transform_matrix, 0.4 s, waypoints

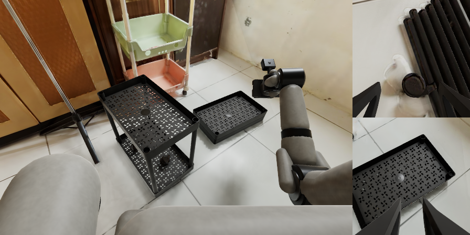R 658 -280 289, 71 -3 -71, -4 -100 0, 26. L 263 661 86, 57 21 -79, 34 -94 0, 69. Base. Camera 65 60 741, 70 0 -71, 0 -100 0
right matrix: 0.705 -0.038 0.708 0.658 -0.025 -0.999 -0.029 -0.280 0.709 0.003 -0.706 0.289; gripper: 0.026
left matrix: 0.743 0.344 0.574 0.263 0.275 -0.939 0.206 0.661 0.610 0.005 -0.792 0.086; gripper: 0.069
base: 0.000 0.000 0.000

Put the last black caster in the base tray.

right matrix: 0.705 -0.037 0.708 0.658 -0.024 -0.999 -0.028 -0.280 0.709 0.002 -0.706 0.289; gripper: 0.027
left matrix: 0.741 0.343 0.577 0.266 0.278 -0.939 0.202 0.657 0.611 0.010 -0.791 0.033; gripper: 0.062
